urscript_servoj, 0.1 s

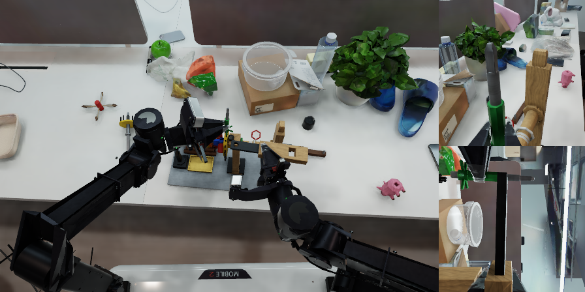R joints 61 58 36 20 48 -87, 271 -95 301, 98 21 -4, 5 -4 100, 16. L joints -25 92 59 27 48 5, 362 -5 270, 30 -95 -8, -95 -30 1, 11. Camera -20 -14 863, 48 3 -88, -2 -100 -4
servoj([1.0624, 1.0058, 0.6357, 0.3482, 0.8370, -1.5210]) # right
rq_move(209) # right
servoj([-0.4303, 1.6076, 1.0322, 0.4775, 0.8348, 0.0842]) # left
rq_move(222) # left

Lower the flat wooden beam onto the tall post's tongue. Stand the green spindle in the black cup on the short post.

servoj([1.0068, 1.0925, 0.6625, 0.4796, 0.7789, -1.5469]) # right
rq_move(255) # right
servoj([-0.4320, 1.6566, 1.0312, 0.5982, 0.8793, 0.0455]) # left
rq_move(255) # left
